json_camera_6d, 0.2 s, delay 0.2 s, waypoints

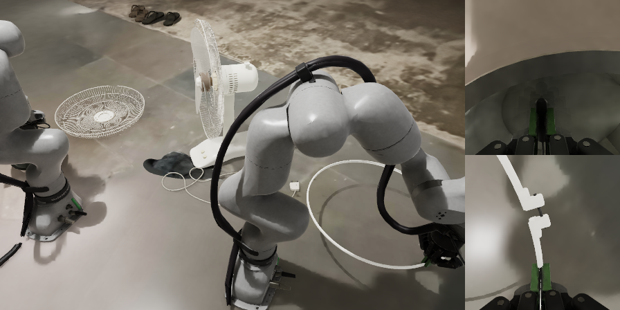R 577 315 908, 0 75 66, 35 61 -71, 5. L -914 1 1430, 2 87 50, 99 -8 10, 10. Camera 1008, 0 -73 -68
{"right": {"position": [0.577, 0.315, 0.908], "rotation": [0.935, -0.235, 0.264, 0.353, 0.613, -0.707], "gripper": 0.005}, "left": {"position": [-0.914, 0.001, 1.430], "rotation": [-0.126, -0.494, 0.860, 0.992, -0.080, 0.099], "gripper": 0.010}}

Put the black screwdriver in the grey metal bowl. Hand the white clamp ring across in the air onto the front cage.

{"right": {"position": [0.543, 0.240, 0.885], "rotation": [0.933, -0.273, 0.235, 0.360, 0.690, -0.628], "gripper": 0.000}, "left": {"position": [-0.917, 0.002, 1.437], "rotation": [-0.102, -0.494, 0.863, 0.995, -0.069, 0.078], "gripper": 0.026}}
